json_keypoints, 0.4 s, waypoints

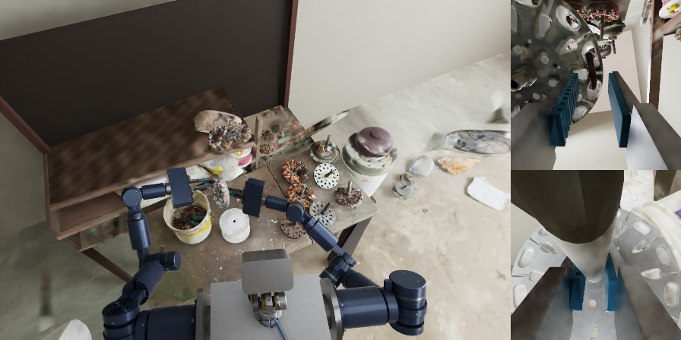R 526 113 236, 37 93 0, -42 17 -89, 11. L 555 192 270, 27 -92 -28, 96 22 18, 22. Camera -128 29 1314, 57 -4 -82, -9 -100 -2
{"right": {"points": [481.4, 2.1, 236.3, 532.9, 110.8, 249.8, 519.7, 116.0, 222.0]}, "left": {"points": [522.7, 302.9, 303.4, 575.2, 197.0, 273.5, 534.5, 187.5, 265.9]}}

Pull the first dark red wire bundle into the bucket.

{"right": {"points": [481.8, 1.7, 236.1, 531.0, 111.3, 244.5, 522.5, 114.7, 226.7]}, "left": {"points": [527.4, 285.4, 297.5, 568.8, 176.8, 266.1, 549.6, 172.3, 262.7]}}
